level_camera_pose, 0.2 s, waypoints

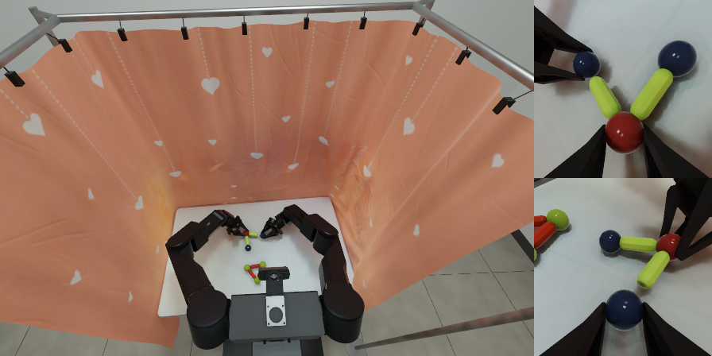R -22 1217 571, -78 49 -40, -48 -4 88, 33. L -131 1217 586, 71 68 -20, -62 46 -64, 33. Camera 1252, 0 78 63, 100 1 0
R494804393422549460452496588033 L467804397571568480438546436033

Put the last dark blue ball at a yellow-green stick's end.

R494804393422548460453496588023 L467804397571567480438546436026
